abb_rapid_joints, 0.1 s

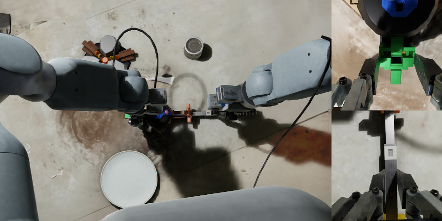R joints 11 63 -122 80 63 -3 -5, 332 -174 21, 2 28 -96, 100 -9 -1, 15. L joints -11 -79 112 -78 -63 33 8, 354 73 39, 0 0 -100, -100 8 0, 42. Camera 117 19 1204, 20 -3 -98, -14 -99 0
T_ROB_R: MoveAbsJ [11.1,62.6,-122.4,80.2,62.9,-2.8,-4.6], vmax, fine, tool0;
T_ROB_R: g_MoveTo 14.9;
T_ROB_L: MoveAbsJ [-11.4,-79.3,112.4,-78.2,-63.1,33.3,8.5], vmax, fine, tool0;
T_ROB_L: g_MoveTo 42.1;

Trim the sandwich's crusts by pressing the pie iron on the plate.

T_ROB_R: MoveAbsJ [14.9,61.0,-123.0,84.8,62.7,-4.3,-4.2], vmax, fine, tool0;
T_ROB_R: g_MoveTo 0.0;
T_ROB_L: MoveAbsJ [-14.5,-77.9,111.7,-82.4,-64.0,34.8,7.9], vmax, fine, tool0;
T_ROB_L: g_MoveTo 0.0;
